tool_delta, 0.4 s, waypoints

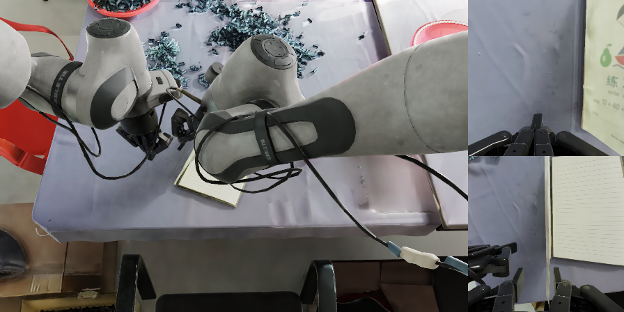R -74 732 501, -39 91 15, 84 41 -35, 40. L -172 813 544, 6 100 -3, 92 -6 -38, 1. Camera 871, 2 83 55, 100 -2 0

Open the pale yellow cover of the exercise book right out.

R500500500500500500460 L498465480500501499499
